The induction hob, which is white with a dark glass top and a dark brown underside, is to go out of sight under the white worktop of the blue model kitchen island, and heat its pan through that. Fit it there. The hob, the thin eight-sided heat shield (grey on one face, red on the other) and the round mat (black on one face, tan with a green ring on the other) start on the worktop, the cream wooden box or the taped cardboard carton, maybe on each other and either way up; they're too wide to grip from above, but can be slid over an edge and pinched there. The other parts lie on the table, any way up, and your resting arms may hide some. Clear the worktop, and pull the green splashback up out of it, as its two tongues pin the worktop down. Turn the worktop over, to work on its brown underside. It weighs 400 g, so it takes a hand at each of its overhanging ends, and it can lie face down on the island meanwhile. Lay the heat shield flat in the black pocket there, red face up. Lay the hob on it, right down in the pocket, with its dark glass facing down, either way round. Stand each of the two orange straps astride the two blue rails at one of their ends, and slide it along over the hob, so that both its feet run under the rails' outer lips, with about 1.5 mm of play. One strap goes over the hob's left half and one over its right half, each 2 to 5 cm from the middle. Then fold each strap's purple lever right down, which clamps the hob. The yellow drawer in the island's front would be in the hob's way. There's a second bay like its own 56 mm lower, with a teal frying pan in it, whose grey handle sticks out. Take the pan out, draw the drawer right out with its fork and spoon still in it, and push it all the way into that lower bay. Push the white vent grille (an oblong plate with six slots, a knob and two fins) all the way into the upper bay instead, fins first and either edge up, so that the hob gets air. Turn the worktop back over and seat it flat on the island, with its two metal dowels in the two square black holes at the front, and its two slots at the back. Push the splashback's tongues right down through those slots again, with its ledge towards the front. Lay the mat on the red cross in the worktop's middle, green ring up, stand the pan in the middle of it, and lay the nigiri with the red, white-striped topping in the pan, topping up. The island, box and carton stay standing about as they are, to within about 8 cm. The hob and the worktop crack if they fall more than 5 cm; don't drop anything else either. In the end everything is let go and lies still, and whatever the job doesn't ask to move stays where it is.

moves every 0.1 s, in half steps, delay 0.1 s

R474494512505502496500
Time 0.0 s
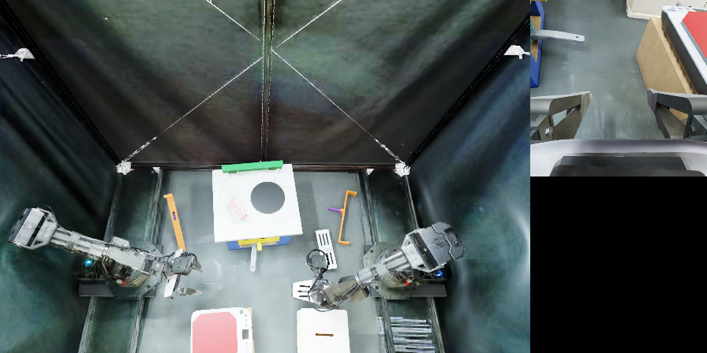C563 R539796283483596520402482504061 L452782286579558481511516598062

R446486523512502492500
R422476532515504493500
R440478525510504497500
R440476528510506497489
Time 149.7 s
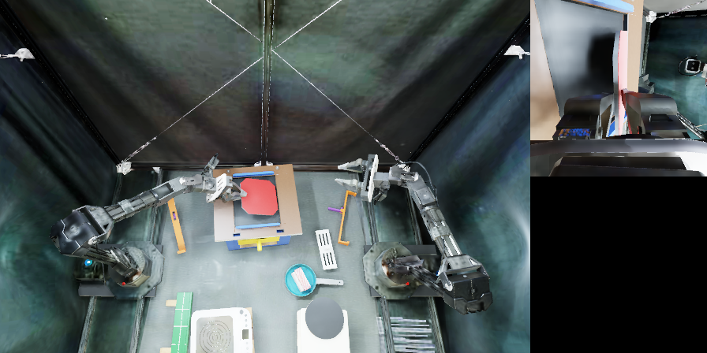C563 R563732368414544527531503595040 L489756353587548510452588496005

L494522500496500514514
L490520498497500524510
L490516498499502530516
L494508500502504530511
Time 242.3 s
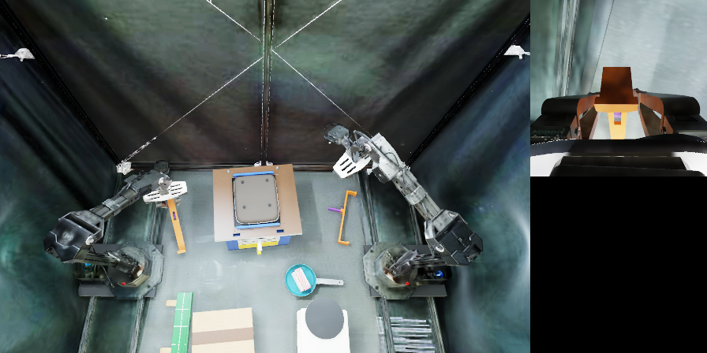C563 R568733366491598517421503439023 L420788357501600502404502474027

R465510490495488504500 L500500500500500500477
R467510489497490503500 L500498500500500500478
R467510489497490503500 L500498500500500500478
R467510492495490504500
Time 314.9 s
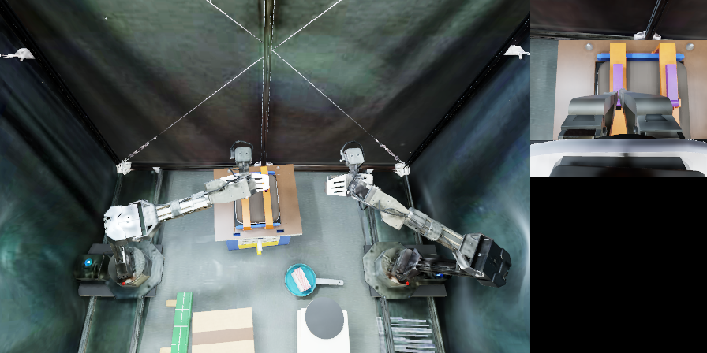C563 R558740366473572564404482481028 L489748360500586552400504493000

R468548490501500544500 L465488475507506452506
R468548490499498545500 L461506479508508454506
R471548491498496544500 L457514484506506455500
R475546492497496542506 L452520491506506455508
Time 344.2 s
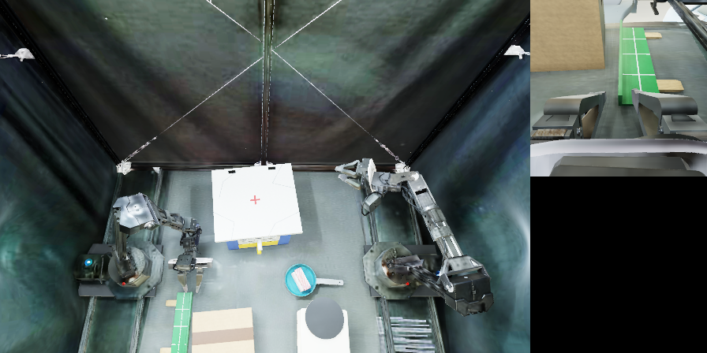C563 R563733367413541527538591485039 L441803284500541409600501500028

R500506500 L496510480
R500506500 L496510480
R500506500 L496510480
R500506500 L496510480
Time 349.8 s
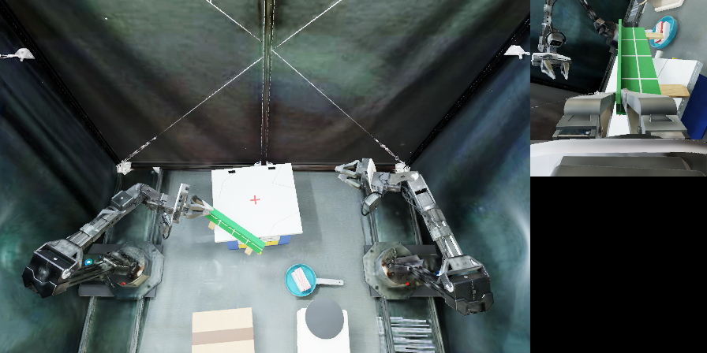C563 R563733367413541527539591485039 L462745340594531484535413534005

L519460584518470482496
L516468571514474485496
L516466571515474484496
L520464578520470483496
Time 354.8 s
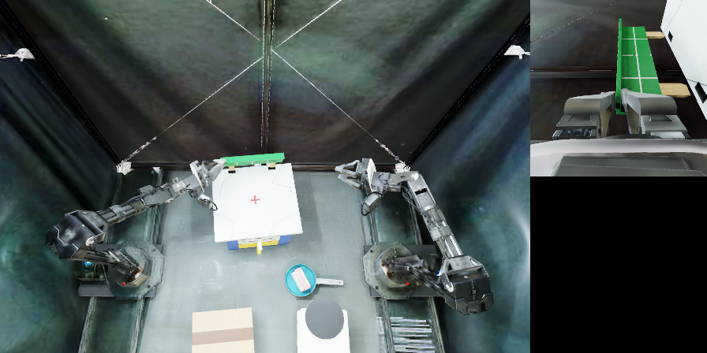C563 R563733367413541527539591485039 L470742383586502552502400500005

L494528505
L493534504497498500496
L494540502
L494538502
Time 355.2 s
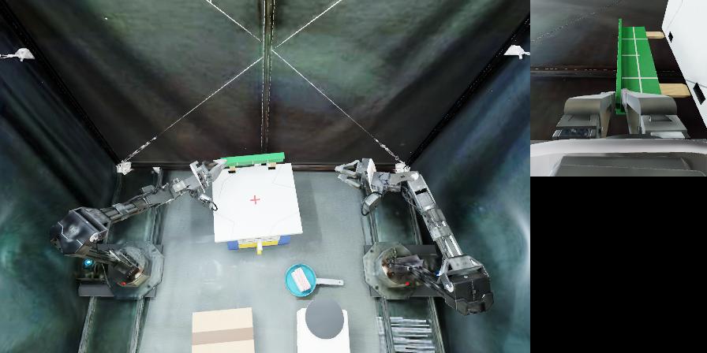C563 R563733367413541527539591485039 L470744383586500551500400500005

L494530500
L494528500
L494528500
L494530500
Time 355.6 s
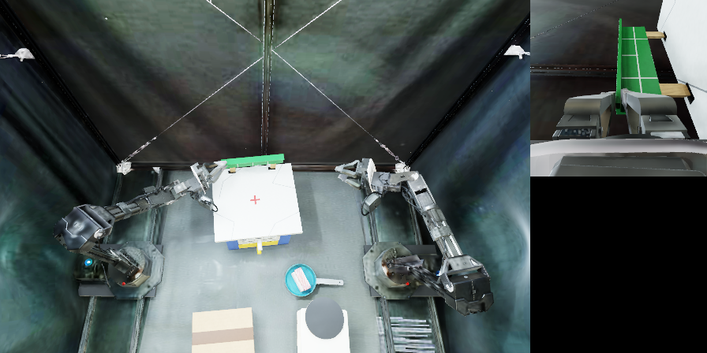C563 R563733367413541527539591485039 L470747383586499551499400500005

L496538498
L494538500497498505496
L496540498495500507496
L497536497495500507496
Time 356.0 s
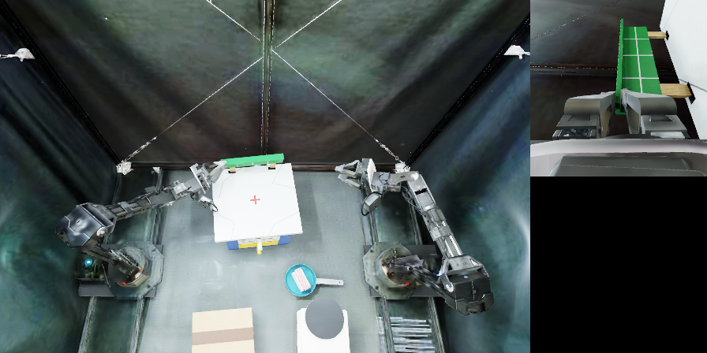C563 R563733367413541527539591485039 L469747384586496552497400499005

L497536497494500508496
L497536497494500508496
L496536495494500508496
L497536497494500508496
L497536497494500508496
L498536494494500508496
L498536494494500508496
L497536497494500508496
L497536497494500508496
L497534497494500508496
L499534496494500508496
L498522494494500508496
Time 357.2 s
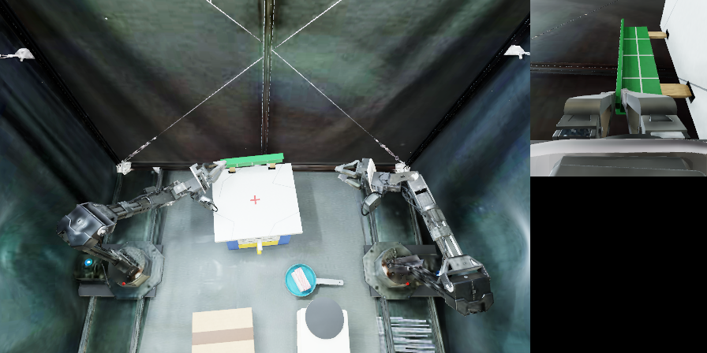C563 R563733367413541527539591485039 L469748384585496552497400499005

L498510494494500508496
L496492493
L498478494
L499478493
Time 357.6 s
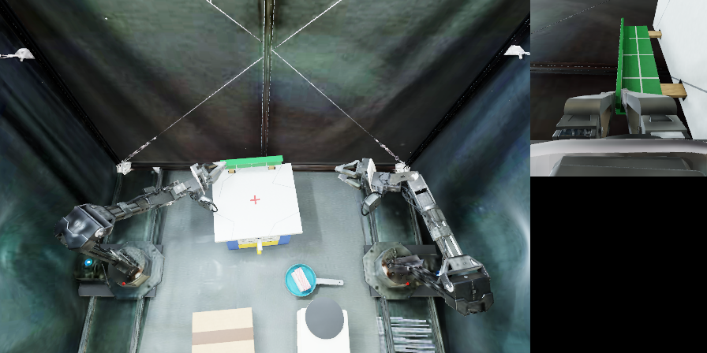C563 R563733367413541527539591485039 L469748384585502552501400502005

L499478490
L499480493
L498482494
L500494497
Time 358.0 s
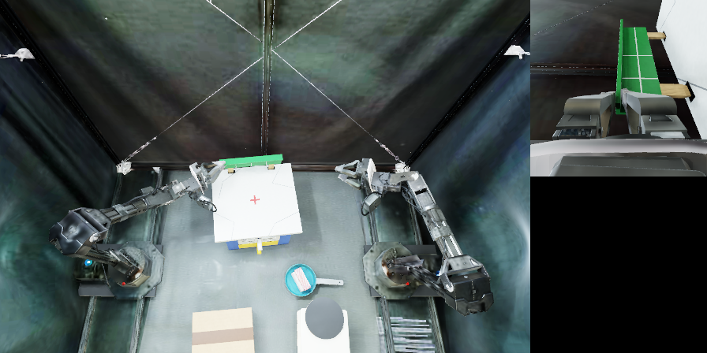C563 R563733367413541527539591485039 L469746383585502552501400502005

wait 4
L502504499
L500510500
L500514500
L500522500
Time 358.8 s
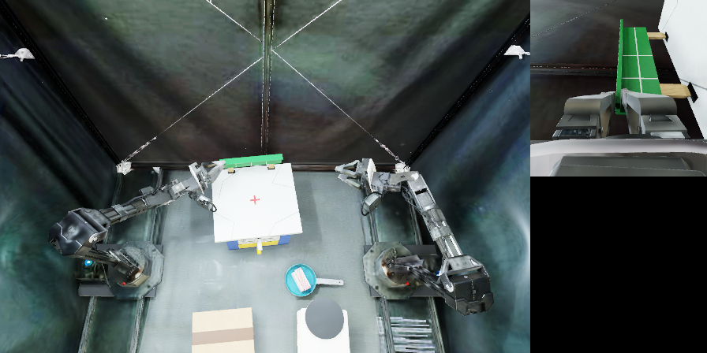C563 R563733367413541527539591485039 L469745383585501552500400502005

L500528500
L500530500
L499528498
L497528497
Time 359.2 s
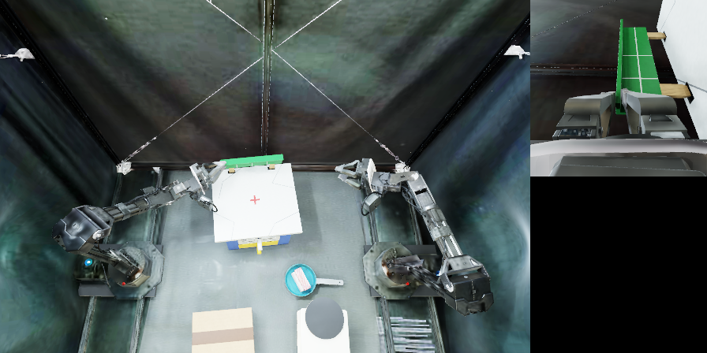C563 R563733367413541527539591485039 L469747383585500552499400501005

L497532497
L497532497
L497530497
L496526495
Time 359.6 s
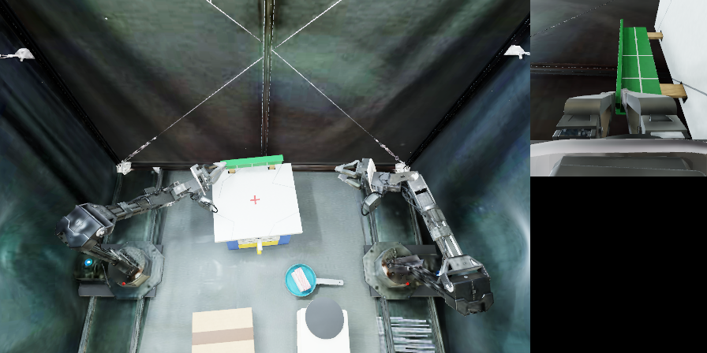C563 R563733367413541527539591485039 L469749383585500552499400501005

L496520495
L497516497
L497516497
L496516495
L496516495
L497514497
L497514497
L497514497
L497514497
L497514497
L497514497
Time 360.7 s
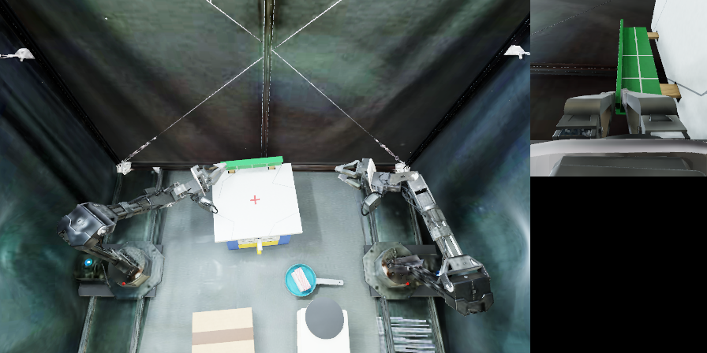C563 R563733367413541527539591485040 L469751383585500552500400501005

L497508497
L500508497
L499508498
L499506498
L499506498
L499506498
L499506498
L499506498
L499506498
L499506498
L500506497
L500504497
L502504499
L500512500
L502516499
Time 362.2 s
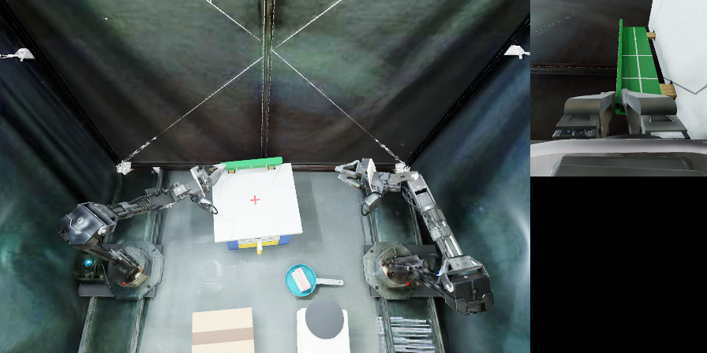C563 R563733367413541527539591485040 L469752383585501552500400501005

L500520500
L500514500
L500514500
L501514502
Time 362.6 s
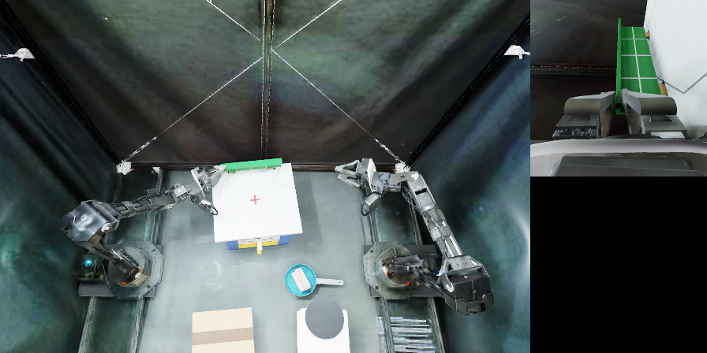C563 R563733367413541527539591485040 L469755383585501552501400502005

L501514502
L501508502
L500506500
L498506501
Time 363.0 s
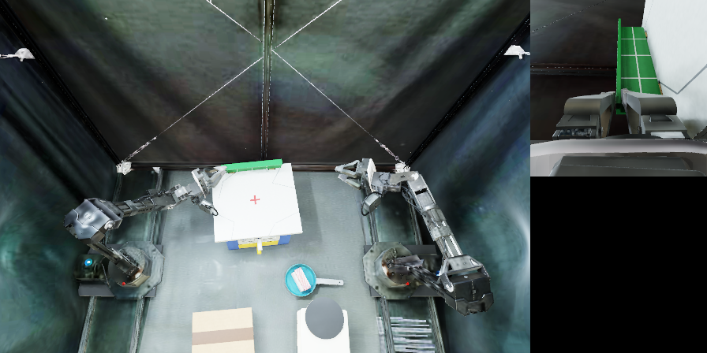C563 R563733367413541527539591485040 L469756383586501552500400501005

L498506501
L498506501
L498506501
L498506501
L500506503
L498506501
L500506500
L500506500
L500506500
L500506503
L498506501
L498506501
L500506500
L500506500
L500506503
L500506503
L498508501
L498506501
L498504501
L500504500
L500506500
L500506503
R501514483483502496500 L500506503501500502514
R504526468469504492500 L500502503
R502532456460506487500 L500502500498498501505
R504534452459506485500 L500494500
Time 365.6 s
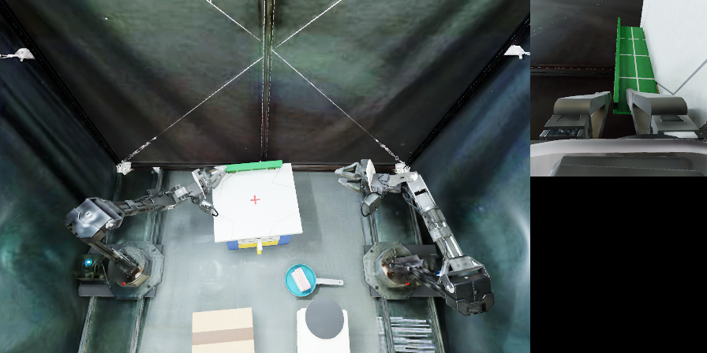C563 R564736364415547523541587472040 L469757383586501552501400502016

R504536452459506485500 L498492501502500499504
R505534454460506484500 L500492500502500499505
R504534452460506484500 L500490500502500499508
R501532452460506484500 L500490500502500499506
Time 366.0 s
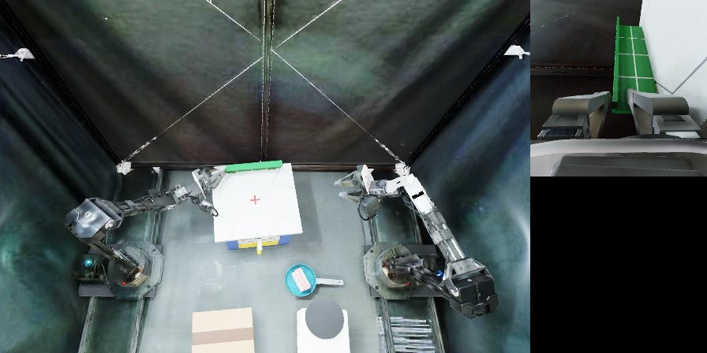C563 R564743355420559512546572448040 L469757383586502552501400502019

R501530452460506484500 L485492492
R502530453460506484500 L469490482
R502530453460506484500 L456488477
R502532453459506483500 L449490475
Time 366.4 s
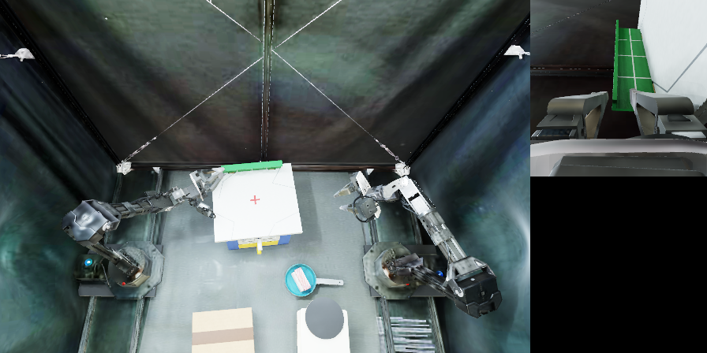C563 R565748345427568499549552430040 L466757380586502551501400502024

R502532451457506481500 L451490476500500503500
R502532451457506481500 L454488477500504506500
R502532451459508483500 L461486486496506511500
R501534452459508483500 L470484489495508515500
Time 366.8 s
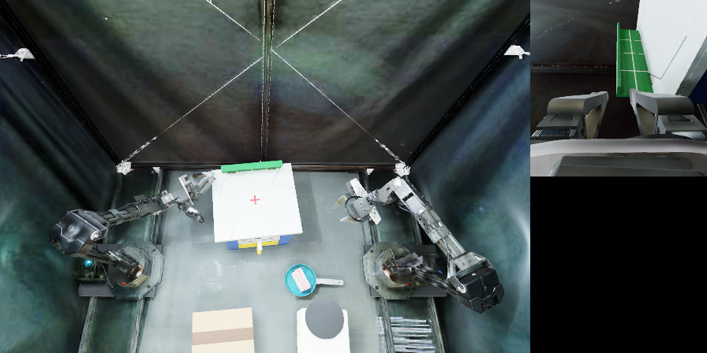C563 R565753336434573484549527417040 L458756376587504549503400503024

R501536449457508481500 L476484494493510519500
R503536448456506480500 L479478497494510521500
R503534448456506480500 L481474503497510521500
R504534446457506481500 L483472504497508521500
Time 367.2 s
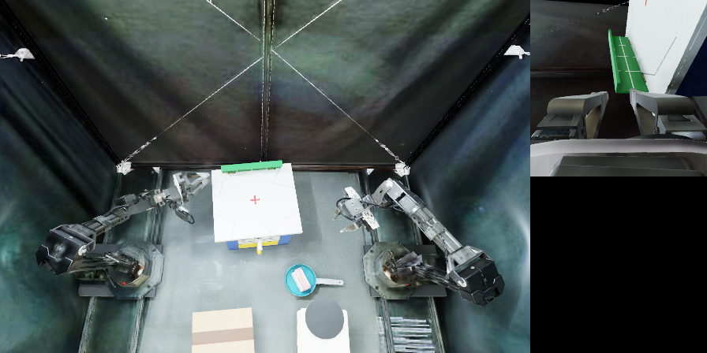C563 R566757327441574468546499411040 L454754373589517543514401510024

R503532448457506481496 L484472503498508523500
R501532446457508481500 L484470503498508523500
R501530446457508481500 L484468503498506523500
R500528445457508481500 L484468506498506523500
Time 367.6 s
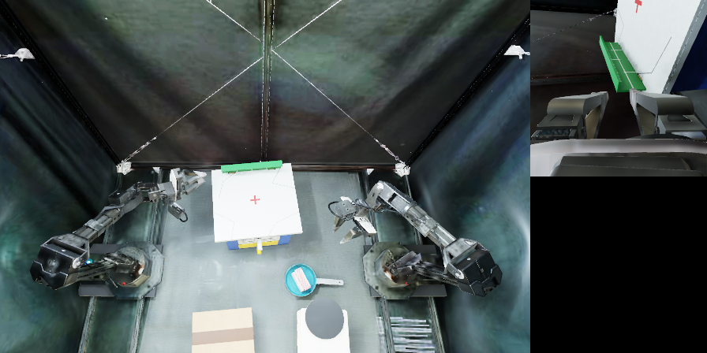C563 R566762318448571453539471413037 L451751372588530536527405514024

R501528446457508481500 L485468505498506523500
R503528445457506481500 L485468505498504523500
R501526446457506481500 L485466505497504521500
R500526445457506481500 L485464505498504520500
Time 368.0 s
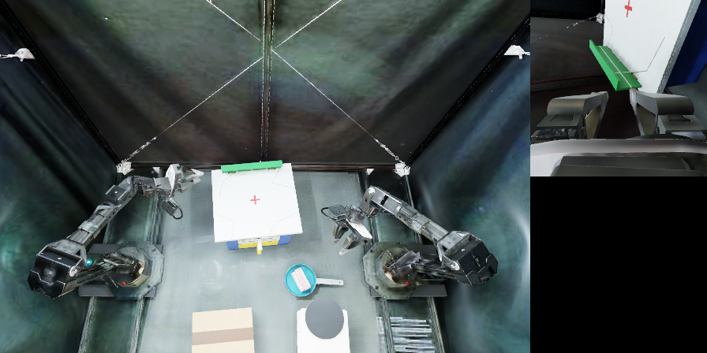C563 R566766309453563438529445422037 L449747371585544531540410517024

R500526445457508481500 L487464503498504520500
R502524443459508480500 L487464503498502523500
R503522445458508478500 L489464502498502523500
R501522446457508481500 L492464499497504521500
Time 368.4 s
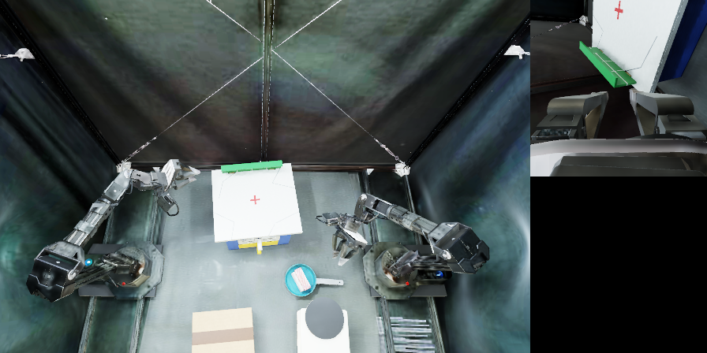C563 R565769301457552426516424437037 L446743370578556527552417520024

R501520446457508481500 L495464497497506521500
R500520445459508480500 L495464497497504521500
R500520445459508480500 L496466498497504521500
R500518445459508480500 L497468497497504521500
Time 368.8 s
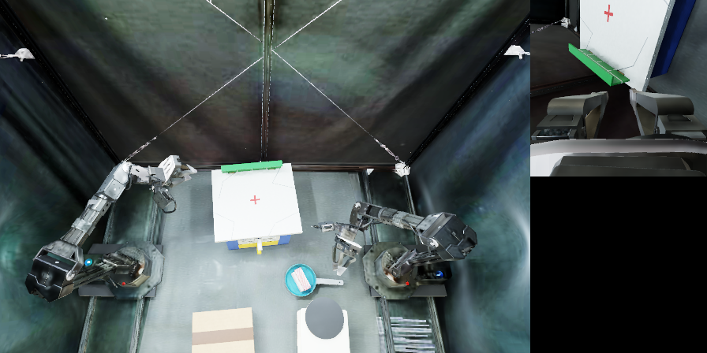C563 R565772292458537417502409458037 L444739369570567523563426523024

R498516449464506483500 L499470498499502517500
R497512453473504487500 L501472502499502511500
R497510460480502488500 L504476502501502507500
R500506469486502493500 L504480505
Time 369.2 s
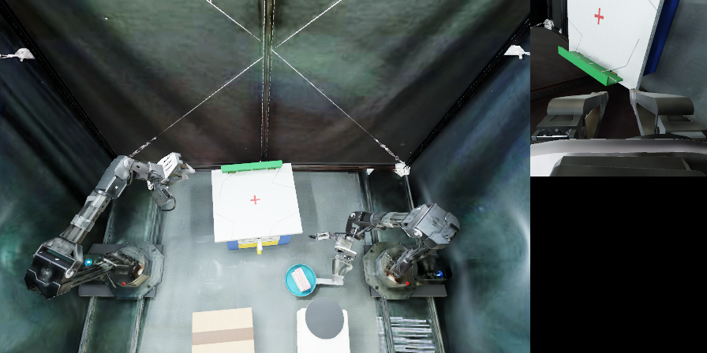C563 R563775284458524413490403478037 L442735367563576519572435525024

R499504474492502497500 L507482502503502503500
R500504479 L507480505
R503504479 L508482503501502502500
R502504480 L507484505
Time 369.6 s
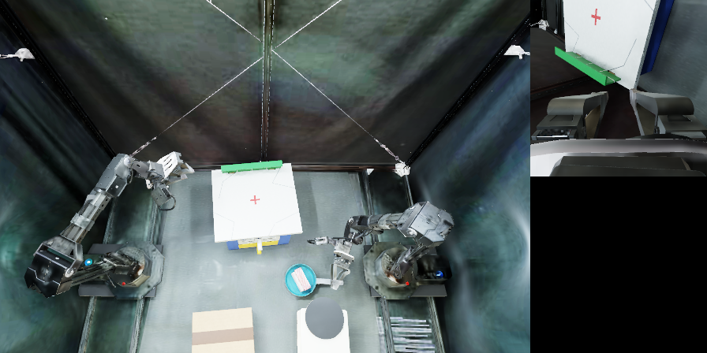C563 R562775281457522412488403481037 L442735367561577519573436524024

R503504482 L507484505501500502500
R503502482 L507482505
R503502482 L508482503
R505502485 L507484505
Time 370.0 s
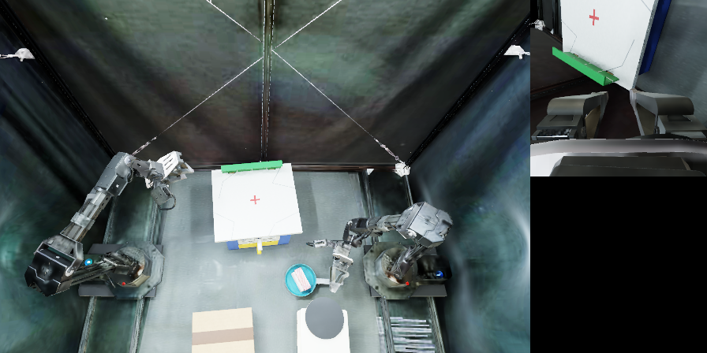C563 R561776279457522413487403481037 L442734367559579518575438525024

R508502491 L508486503
R509502492 L510484505
R509500495 L510484505
R510500494 L510484505
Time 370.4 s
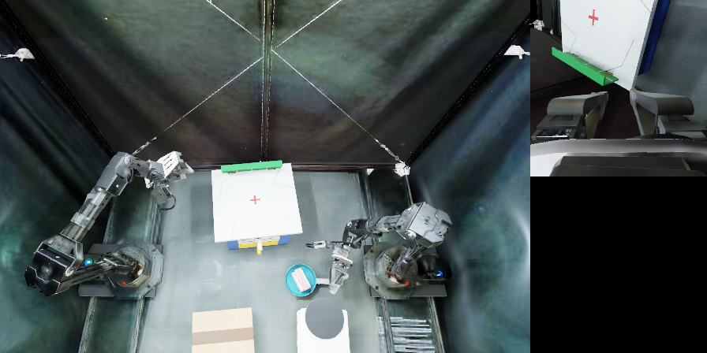C563 R560776278457522413487403481037 L442734367559579518575439525024

R510500494 L510486505
R509500495 L510486505
R509500495 L510486505
R509500495 L508486506
R509500492 L508486506
R509500492 L507488505
R509500495 L505490503
R507500496 L505490503
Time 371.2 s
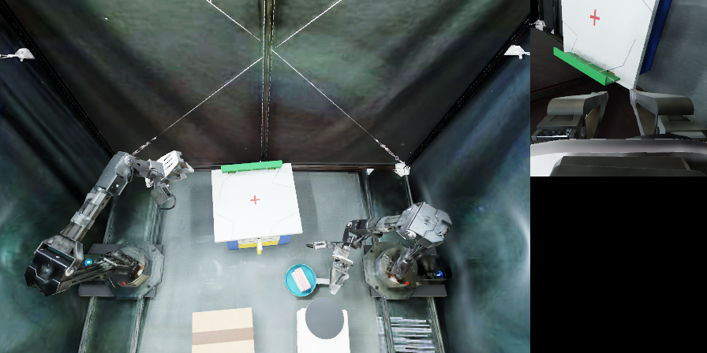C563 R561776278457522412488403481037 L442733367559579518575438525024

R506498495 L505490503
R506498495 L507490505
R506498495 L507490505
R507498496 L505492503
R507498496 L505494503
R505500496 L505494503
R503498497 L504492502
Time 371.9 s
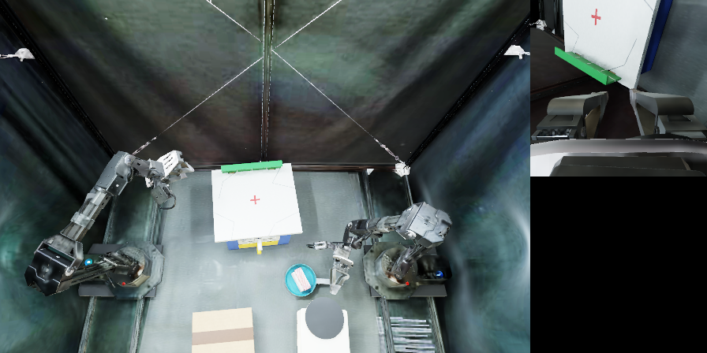C563 R561776278457522412488403481037 L442733367559578519574438525024

R503498497 L504492502
R503498497 L504492502
R503498497 L504492502
R503498497 L504492502
R503498497 L504496502
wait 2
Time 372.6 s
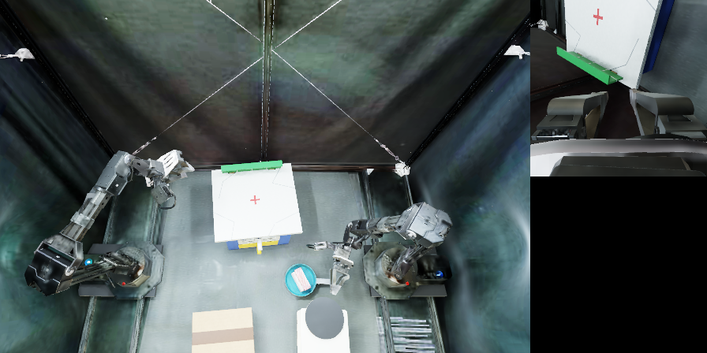C563 R561776278457522412488403481037 L443732367560578519574437524024

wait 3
R495504488
R489506478
R492506481
R490506482
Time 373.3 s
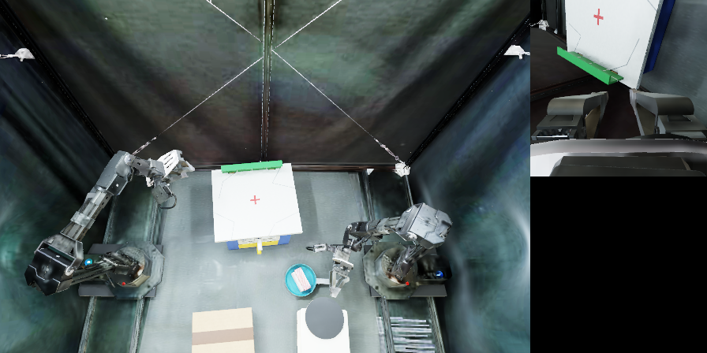C563 R561776275458522412489402481037 L443732368560578519574437524024

R490506485
R490508482
R494508487
R494506490
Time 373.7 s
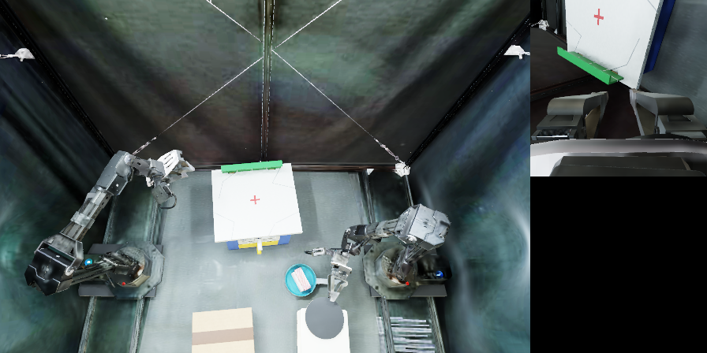C563 R559777272458522412489402481037 L443732368560578519574437524024

R492506491497500497500
R494506490
R494506490
R492506491
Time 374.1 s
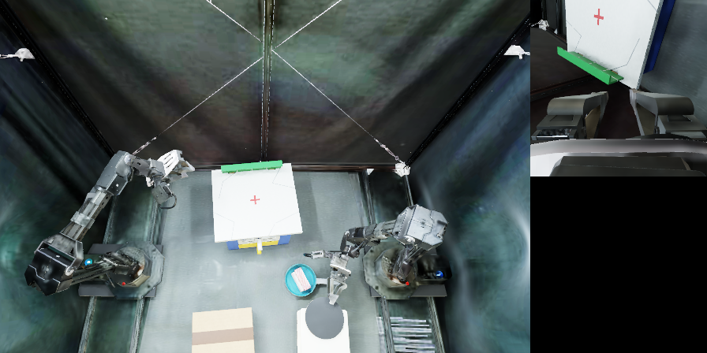C563 R559777270458521412488402482037 L443732368560578519574437524024

R493504495
R497504500
R497504503
R497504503
